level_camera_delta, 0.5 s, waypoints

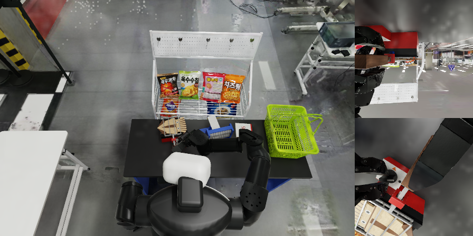R 17 1264 608, -23 90 36, -65 -42 64, 16. L -29 1225 534, -15 0 99, 0 -100 0, 45. Camera 1322, -1 85 53, 100 1 0

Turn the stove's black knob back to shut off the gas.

R498502498483562525494 L501500500501500500501
